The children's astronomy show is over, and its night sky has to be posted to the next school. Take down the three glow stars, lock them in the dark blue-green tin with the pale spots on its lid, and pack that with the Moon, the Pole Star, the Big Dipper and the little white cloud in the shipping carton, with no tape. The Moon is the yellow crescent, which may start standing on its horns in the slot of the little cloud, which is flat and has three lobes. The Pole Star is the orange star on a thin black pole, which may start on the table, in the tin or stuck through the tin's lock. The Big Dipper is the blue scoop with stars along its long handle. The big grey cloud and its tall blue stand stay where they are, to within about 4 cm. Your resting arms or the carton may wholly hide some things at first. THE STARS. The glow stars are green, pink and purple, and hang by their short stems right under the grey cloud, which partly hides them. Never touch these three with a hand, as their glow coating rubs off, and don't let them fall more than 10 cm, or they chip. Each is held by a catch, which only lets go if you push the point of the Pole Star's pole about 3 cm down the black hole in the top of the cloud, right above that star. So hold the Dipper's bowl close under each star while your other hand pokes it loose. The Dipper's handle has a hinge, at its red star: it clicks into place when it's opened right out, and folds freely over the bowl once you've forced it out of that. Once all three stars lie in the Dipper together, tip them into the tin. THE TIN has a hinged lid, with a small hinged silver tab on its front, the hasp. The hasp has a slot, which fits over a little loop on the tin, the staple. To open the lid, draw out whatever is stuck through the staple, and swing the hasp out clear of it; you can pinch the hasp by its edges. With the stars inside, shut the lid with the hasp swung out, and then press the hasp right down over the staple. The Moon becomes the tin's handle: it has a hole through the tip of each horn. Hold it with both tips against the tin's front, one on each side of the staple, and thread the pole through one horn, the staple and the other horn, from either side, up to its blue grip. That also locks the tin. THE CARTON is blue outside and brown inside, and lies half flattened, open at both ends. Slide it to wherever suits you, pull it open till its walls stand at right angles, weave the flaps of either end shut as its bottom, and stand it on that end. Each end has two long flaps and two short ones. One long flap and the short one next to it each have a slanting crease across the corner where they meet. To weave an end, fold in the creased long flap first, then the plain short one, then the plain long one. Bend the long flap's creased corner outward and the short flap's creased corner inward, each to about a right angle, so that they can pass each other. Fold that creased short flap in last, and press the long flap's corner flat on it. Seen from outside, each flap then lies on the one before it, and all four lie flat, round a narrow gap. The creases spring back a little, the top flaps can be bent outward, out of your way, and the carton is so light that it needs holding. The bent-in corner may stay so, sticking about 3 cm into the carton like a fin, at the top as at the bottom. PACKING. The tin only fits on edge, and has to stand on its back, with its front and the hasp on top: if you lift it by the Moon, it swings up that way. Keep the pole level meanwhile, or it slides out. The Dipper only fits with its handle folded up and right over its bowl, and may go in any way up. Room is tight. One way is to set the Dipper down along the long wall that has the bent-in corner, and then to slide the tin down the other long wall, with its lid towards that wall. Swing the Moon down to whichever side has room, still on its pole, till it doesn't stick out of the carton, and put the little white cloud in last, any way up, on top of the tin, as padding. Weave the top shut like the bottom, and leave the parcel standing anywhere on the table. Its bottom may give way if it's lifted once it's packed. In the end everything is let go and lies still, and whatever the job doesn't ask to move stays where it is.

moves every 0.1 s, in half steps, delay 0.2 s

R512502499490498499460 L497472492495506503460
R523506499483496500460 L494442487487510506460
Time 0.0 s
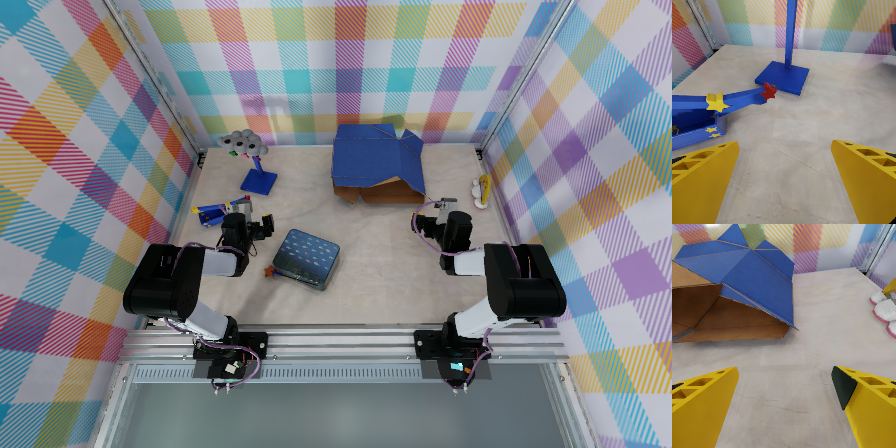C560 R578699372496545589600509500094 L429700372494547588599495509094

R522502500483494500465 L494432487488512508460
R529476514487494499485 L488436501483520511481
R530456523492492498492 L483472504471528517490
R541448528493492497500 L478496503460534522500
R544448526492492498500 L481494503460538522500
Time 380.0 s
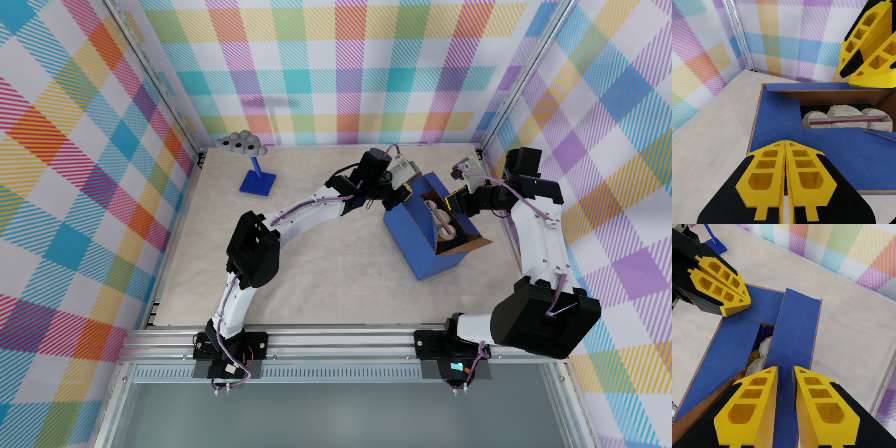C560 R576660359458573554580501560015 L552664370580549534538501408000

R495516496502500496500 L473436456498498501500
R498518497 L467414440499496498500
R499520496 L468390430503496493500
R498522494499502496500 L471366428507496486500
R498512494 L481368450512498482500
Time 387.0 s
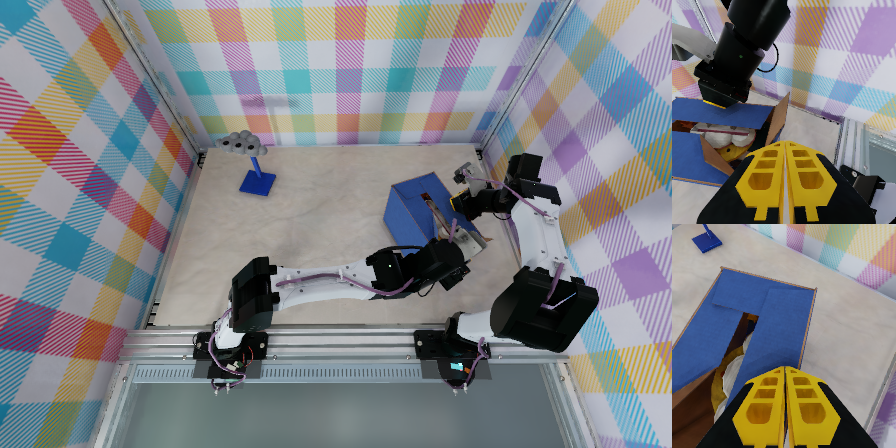C560 R581664362458573554579500561000 L576653317579539547551499414000

R507512503 L485534546497482509500
R507512503 L483530536497484509500
R507512503 L481530529497486509500
R507512503 L481530529497486509500
R507512503 L483528526497488509500
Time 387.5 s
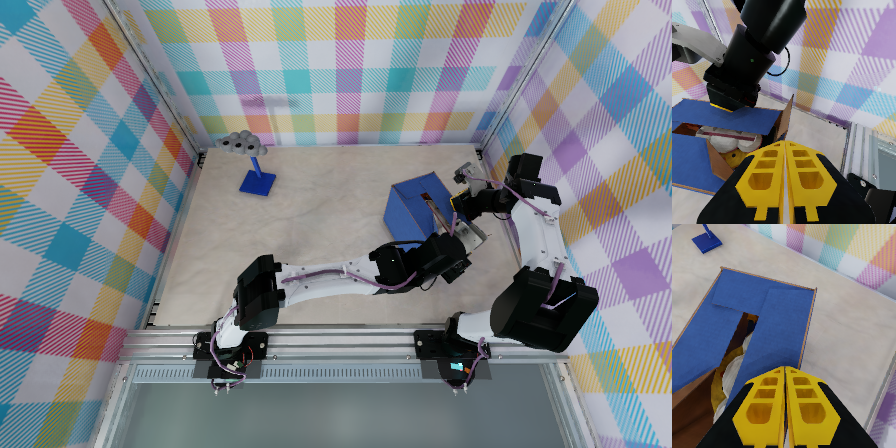C560 R581664362458573554579500561000 L577653320578539549553500415000

R507512503 L485528524497490509500
R507512503 L470516498497506509500
R507512503 L455504472498520511500
R507512503 L446500459498526511500
R504514499494502499500 L426474461497528507500
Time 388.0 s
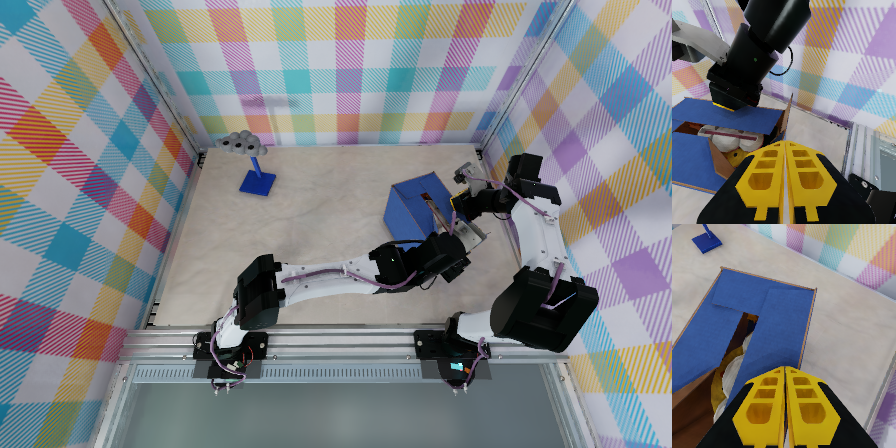C560 R581664362458573554579500561000 L576655321577541549554500416000

R504516495491504501500 L413452467498530504500
R503516493489504502500 L403454474498528504500
R503492476489508502500 L405468491497524507500
R505468458489512505500 L410488503495522511500
R504444442488516508500 L412504509494520513500
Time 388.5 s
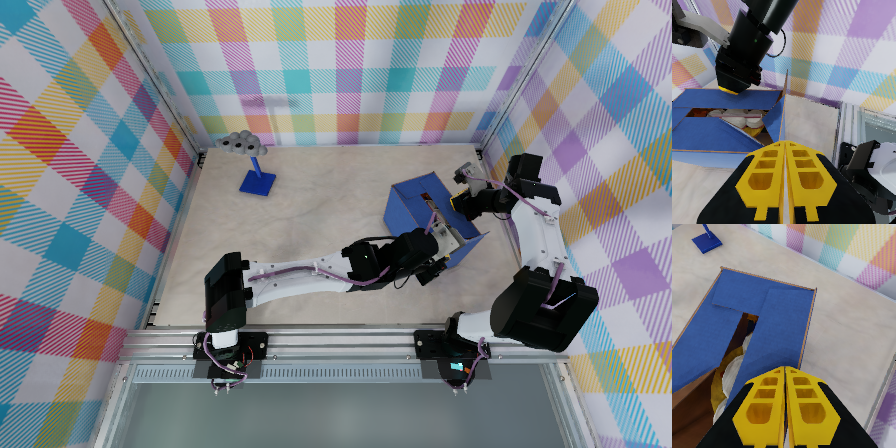C560 R581664362458573554579500561000 L563653317581545538542501409000

R504438442490518507500 L427510503494518513500
R502414438499518506500 L443514516494514513500
R499390445509518503500 L460514530495512511500
R502370446517520503500 L461520550493510512500
R498384458518516502500 L471514539495508511500
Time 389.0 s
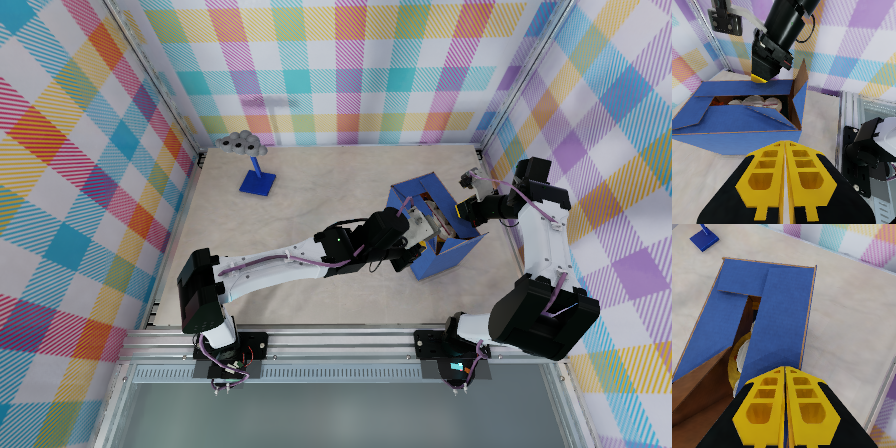C560 R583663354460576551583507555000 L551653323580550533537501407000

R501408444518520502500 L477516542495508511500
R505432429518524505500 L484524544493510512500
R511438416519530504500 L482532556492510513500
R510450407519532504500 L486538565491506516500
R507458406518532505500 L496536555491504516500
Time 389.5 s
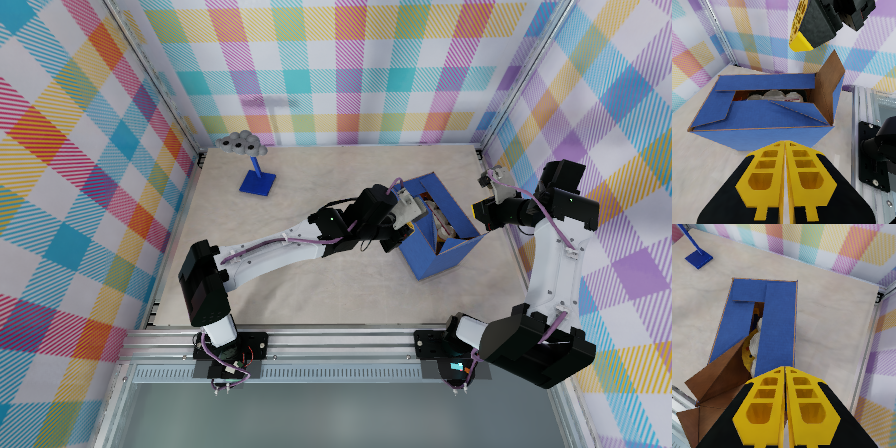C560 R589650343471572563592501540000 L546655338577555532538501407000

R504466413517530508500 L508532540490506514500
R497468417517526508500 L516530528491508511500
R490468427517520508500 L517526522492508510500
R484468436519514507500 L516522516493506507500
R477470448518506505500 L514520510493506507500
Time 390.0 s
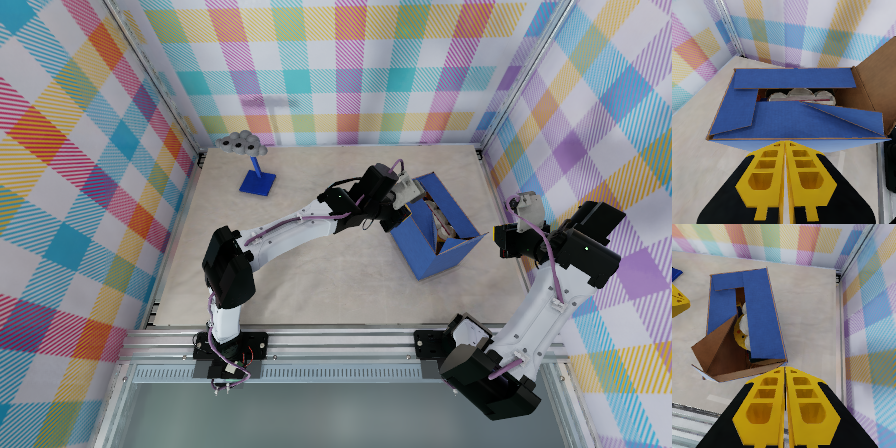C560 R597648326491569572599499513000 L548659351573560533539502408000

R469472461517500503500 L509516503494506506500
R462472480516492502500 L506520501495506503500
R459470493516490502500 L502528499496504501500
R462468501514488500500 L501526497
R465468502516492499500 L499530496496504501500
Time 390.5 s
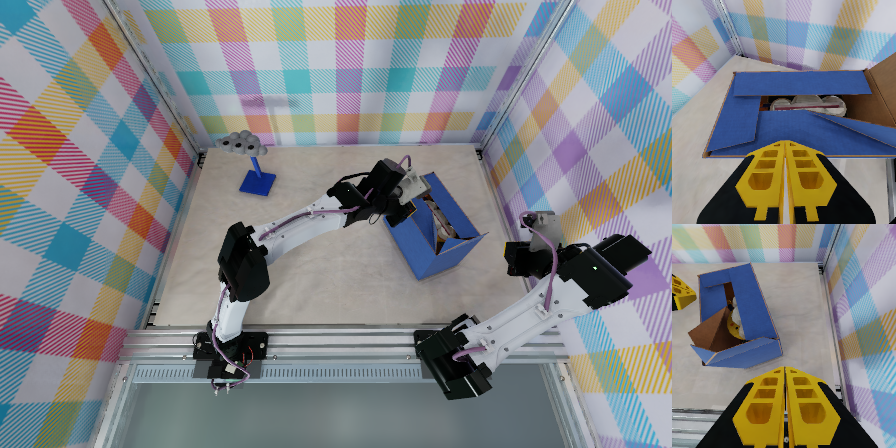C560 R599648318496568573600501505000 L551661354573561532539502408000

R468468502516492499500 L496538493495504503500
R471468503516492499500 L494544492493504504500
R471468503514494500500 L494544492493504504500
R475472502512494499500 L496540493495504503500
R482476502509496499500 L496534493494504502500
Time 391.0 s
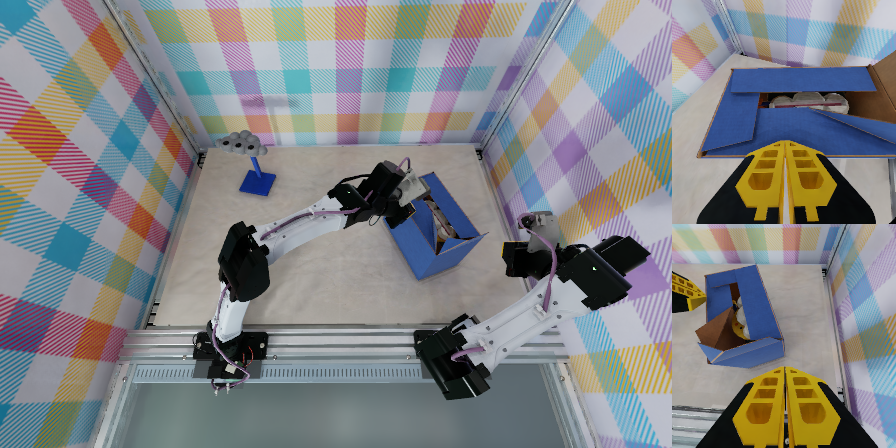C560 R597647318494566574600501507000 L551663354572561532539502408000

R489480502507498500500 L496530493494504502500
R497484502 L496526493494504502500
R498490501 L496526493494504502500
R503496501 L496526493494504502500
L494526492495504503500
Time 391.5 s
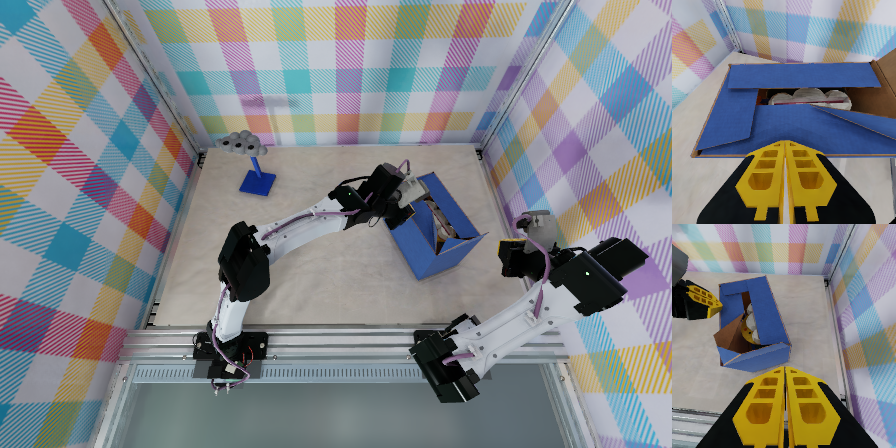C560 R594644318493562578600500509000 L552664354573561532539502408000

L492526491494502506500
L491526489494502509500
L488524489494502509500
L488524489494502509500
L489524491494502509500
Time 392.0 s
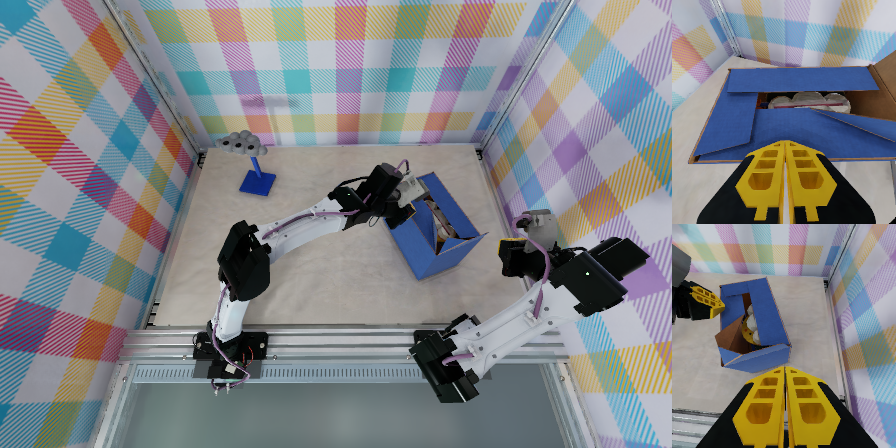C560 R594643318493562578600500509000 L552664354575558531538501407000

L491522489494500509500
L492520491494500509500
L492520491494500509500
L492520491494500509500
L492520491494500509500
L493520493496500508500
L493520493496500508500
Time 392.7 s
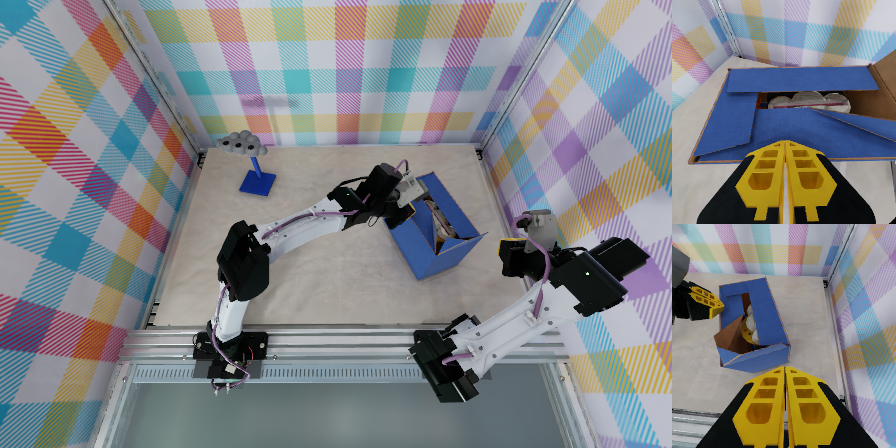C560 R594643318493562578600500509000 L552664354575558531538501407000

L493520493496500508500
L493520493496500508500
L493520493496500508500
L493520493496500508500
L493520493496500508500
L493520493496500508500
R493500529496490498500 L492522491494500509500
R483498557495480496500 L489526491492500510500
R484496576494474494500 L488528489492500513500
R498492586496480493500 L489506491492500510500
R504490592496484491500 L492484491494498509500
R500490589498482489500 L493466493494498506500
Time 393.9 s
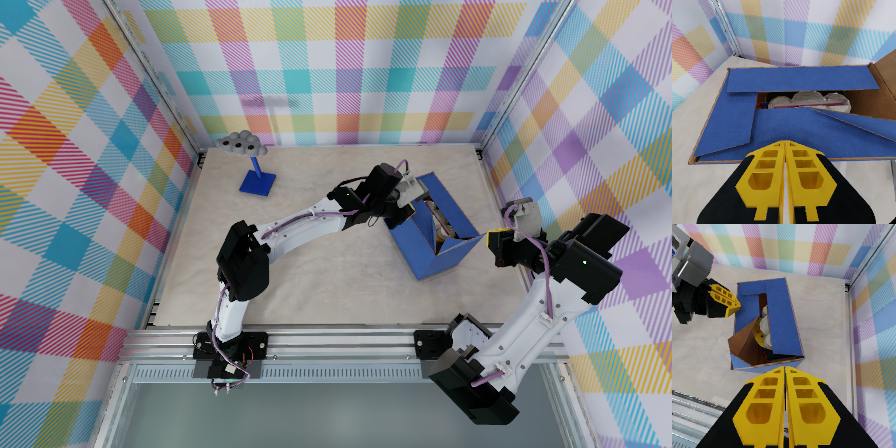C560 R588644325479565573597502525000 L552664354575559531537502407000

R494490591499480488500 L498450475499498496500
R495490593501478487500 L506432462508496483500
R491490590504476488500 L512410453515494473500
R495502583506480487500 L521368442525492459500
R501506555507488488500 L532338472530490451500
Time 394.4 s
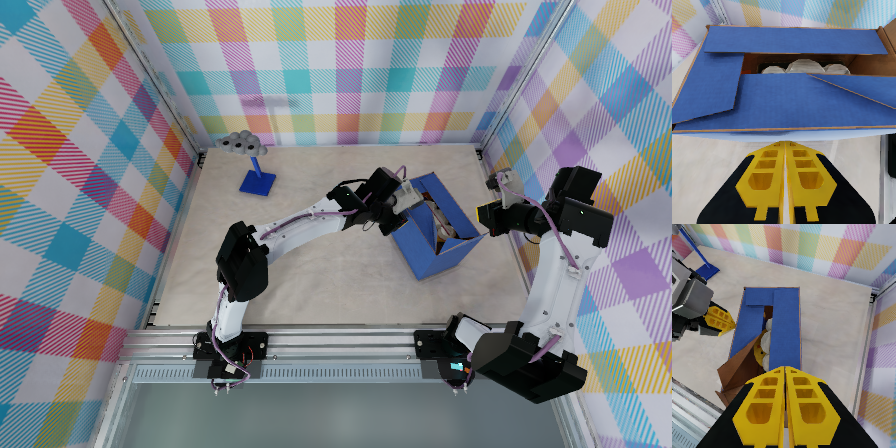C560 R585644344466570563590504544000 L546674346565573523537496407000

R504502531508494487500 L535334505530488448500
R506492516509498489500 L540348534529486449500
R501506531509492489500 L531362510528486452500
R498516544508488487500 L526362485529486449500
R499516542507488488500 L525358490527486451500
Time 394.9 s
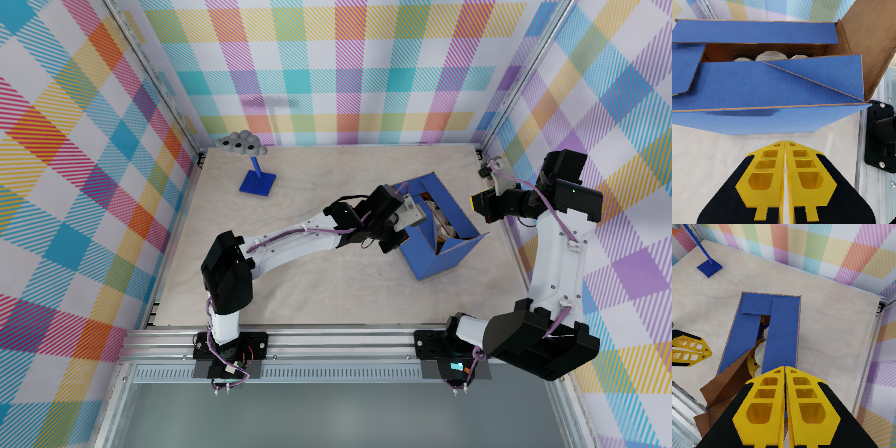C560 R585646350464571561588504548000 L546669337568570524536497407000

R502512532506492491500 L537344504528490448500
R505502518508496490500 L542344527528488448500
R502496513508498490500 L538358532525488452500
R503498512506498491500 L534362530525490454500
R501516523506494491500 L543358503525486452500
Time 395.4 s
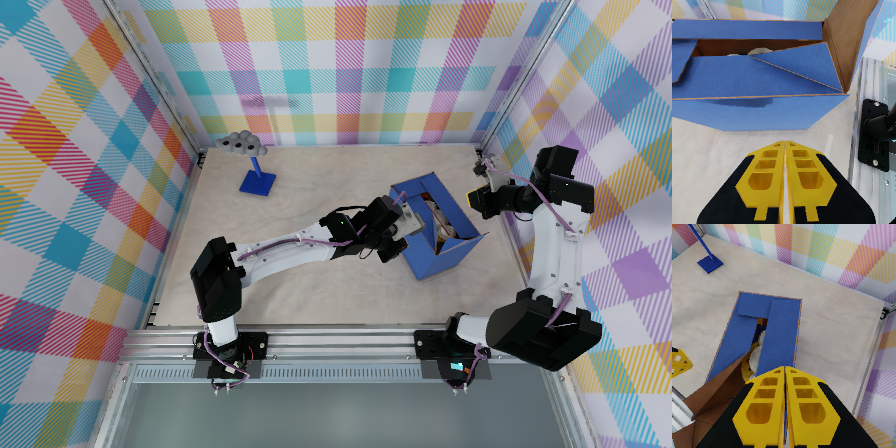C560 R584648354462571559585502552000 L545669332569568526537498407000

R499534534504492492500 L549358472527484451500
R498546537501490494500 L553374453524484453500
R497562536495490496500 L562402442520486458500
R498566533493492497500 L566426451516484463500
R495566532493492497500 L570434460514482467500
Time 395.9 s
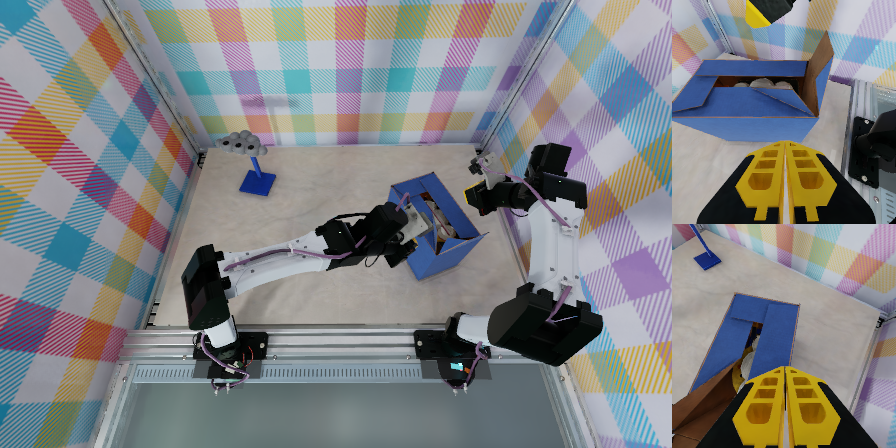C560 R584652359462571559583498556000 L550657323575557534541501409000

R496562519493494497500 L579448481510486469500
R497558509496496498500 L589460503510488472500
R498556501496498498500 L596466527508490473500
R498554497496500501500 L591468535508490473500
R498540497 L574462539508492473500
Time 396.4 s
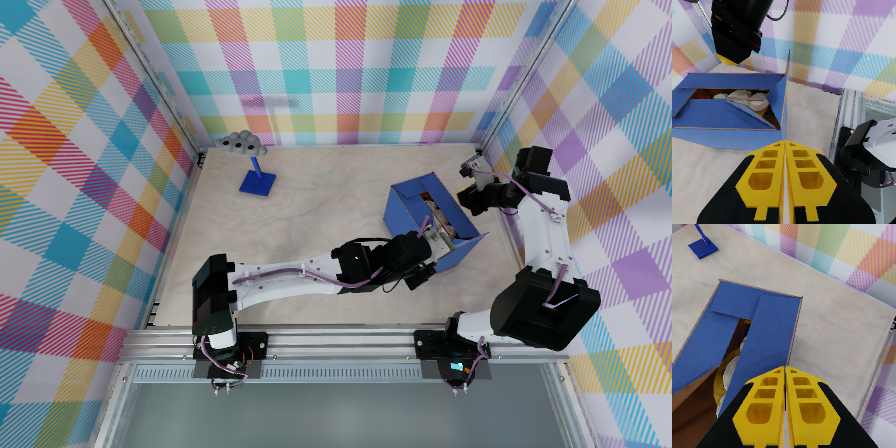C560 R583661363460573556581499559000 L559657315575554539544503410000

R497528495496500501500 L559458538508492473500
R497518495 L550456541508492473500
R497518495 L546458546508490473500
R496518493 L545462552508490473500
R497518495 L546466551508488473500
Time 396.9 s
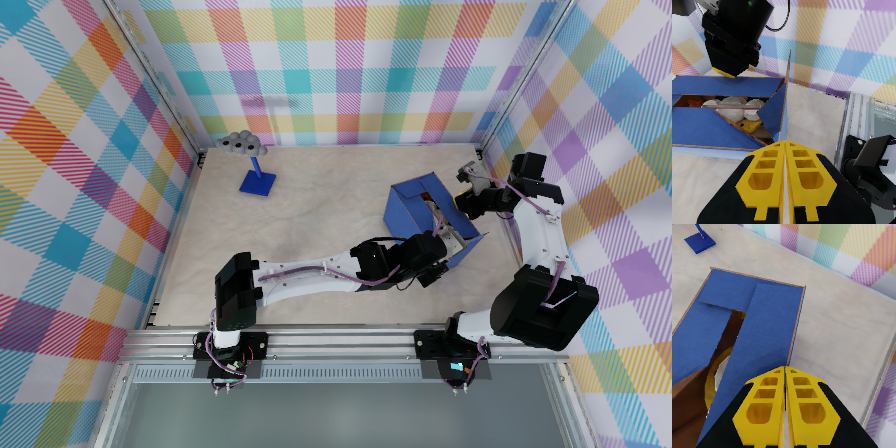C560 R583664363460573555581500559000 L565659318574554540546503411000

R496518493 L548468547508488473500
R496516493 L548466543508490473500
R496516491 L546466539508490473500
R495516489494500502500 L546470536508490473500
R495516489493500500500 L546472536508490476500
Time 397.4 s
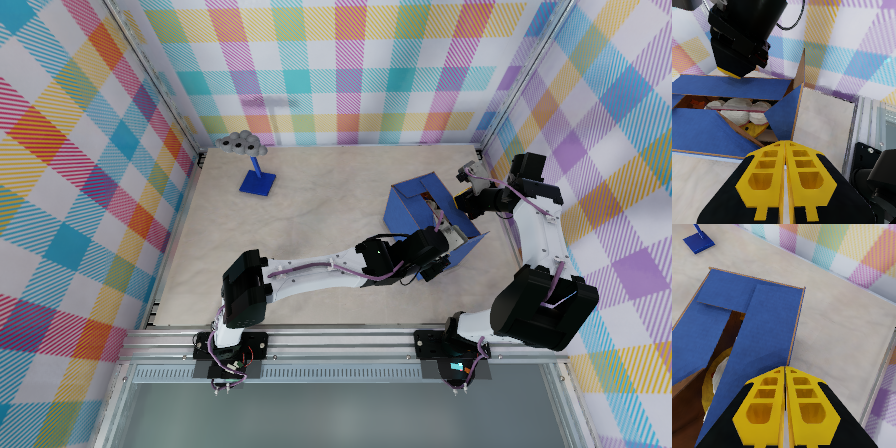C560 R584664363460572556581498559000 L567661322573553543549503413000

R495516489491500501500 L547478538508490476500
R495514489489500502500 L545480538508490476500
R497514488489500502500 L540480534507492478500
R497514488491500504500 L538482532507492478500
R497512488491500504500 L538482532507492478500
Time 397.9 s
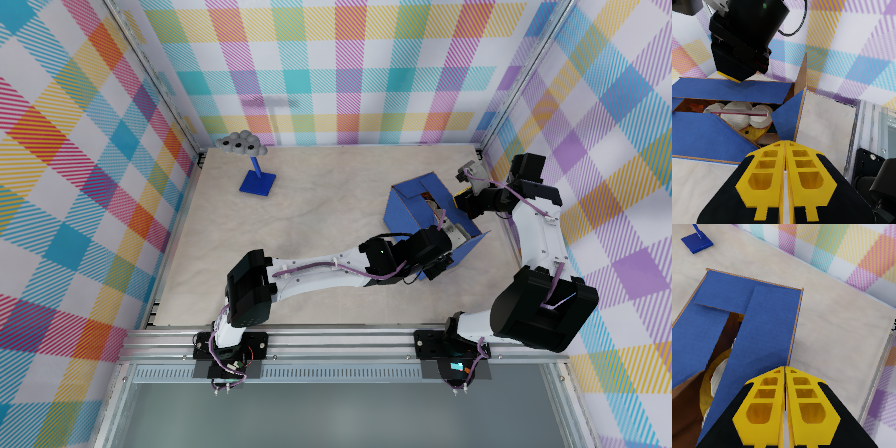C560 R584664364461572558581496559000 L569661323573551544550503414000

R497512488491500504500 L537482530508492480500
R497512488492500503500 L537482530508492480500
R497512488492500503500 L532486529507494481500
R497512488492500503500 L527488525506494484500
R497512488492500503500 L521490524506494487500
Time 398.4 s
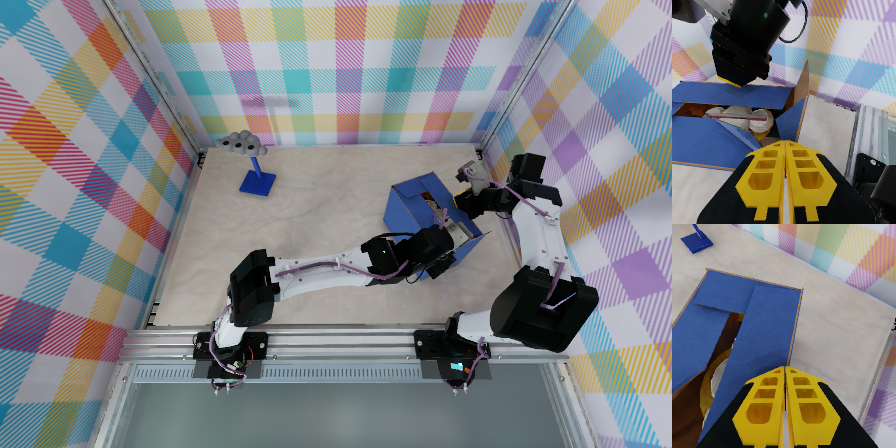C560 R584664364461572558581496559000 L570660324574549545551502414000

R497512488492500503500 L513492520503496491500
R497512488492500503500 L504492514503498493500
R498512489492500503500 L501492504
R498512489492500503500 L500488493
R498512489492500503500 L503486486
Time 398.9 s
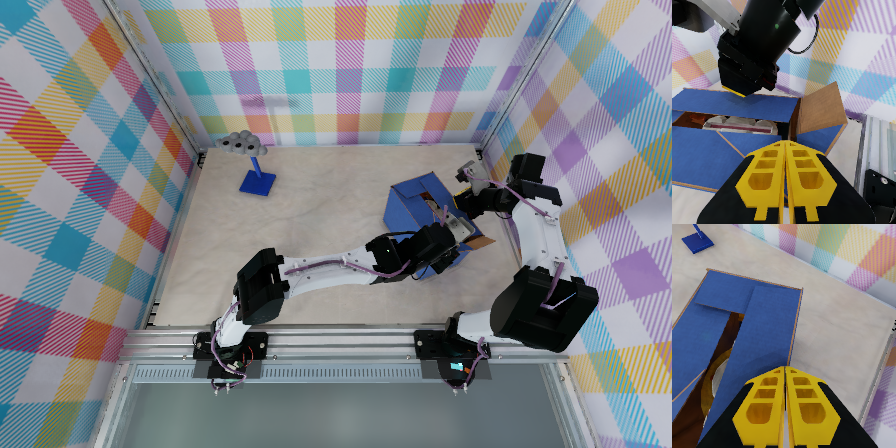C560 R583664364461572558581497559000 L573660328575544549554501416000

R498512489492500503500 L501486487
R498512489492500503500 L501488487
R498512489492500503500 L501488487
R498512489492500503500 L501488490
R498512489492500503500 L500490493
R498512489492500503500 L498490494
R498512489492500503500 L498490497
